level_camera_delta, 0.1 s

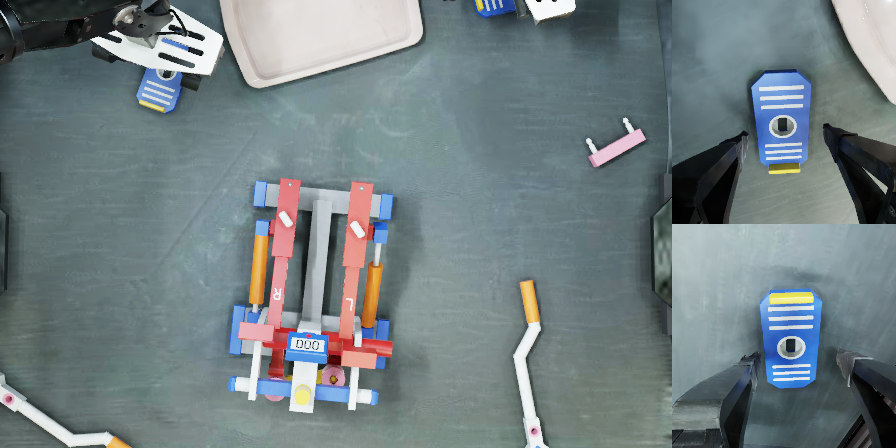R 222 842 310, 0 100 1, -24 -1 97, 58. L -181 841 208, 1 100 0, 95 -1 -32, 58. Camera 871, 2 100 3, 100 -2 0

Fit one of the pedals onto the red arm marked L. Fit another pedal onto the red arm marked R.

R501512496499501499501 L498513499499500501501
